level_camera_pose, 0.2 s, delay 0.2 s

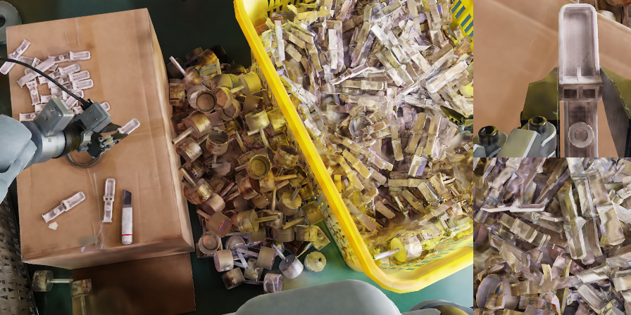R 445 913 397, -44 57 69, 83 -2 55, 101. L -246 1001 345, 45 82 36, 63 0 -78, 21. Camera 1105, 0 96 28, 100 0 0
R611728349456557569583498555101 L438750336545582536563500422021

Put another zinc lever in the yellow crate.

L452747360540580546560514422000
